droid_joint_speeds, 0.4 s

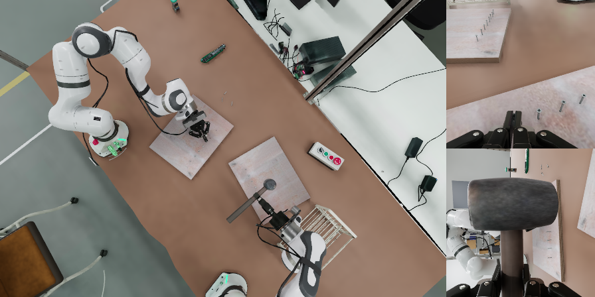R joints -35 -1 46 -147 89 107 -56, 385 -199 252, -6 96 -26, 4 -26 -97, 27. L joints 43 54 -65 -143 -49 166 139, 371 182 46, -13 -83 -54, -99 16 -1, 5. Camera 325 -31 1357, 7 9 -99, 78 -62 0

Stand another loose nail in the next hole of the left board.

[0.00, 0.00, 0.00, 0.00, 0.00, 0.00, 0.00, 1.00, -0.04, 0.06, 0.04, 0.02, 0.01, 0.03, 0.03, 1.00]
